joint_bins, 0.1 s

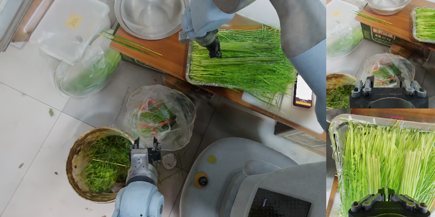R joints -133 -65 18 83 119 -36 -21, 279 -512 90, -43 -23 -87, 40 -92 4, 7. L joints -46 -57 98 -118 -103 20 -19, 398 -50 233, 26 -51 -82, -89 -45 0, 49. Camera 311 8 1010, 10 -22 -97, -91 -42 0

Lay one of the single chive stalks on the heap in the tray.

128 128 127 128 128 128 128 8 128 128 128 128 128 128 128 122
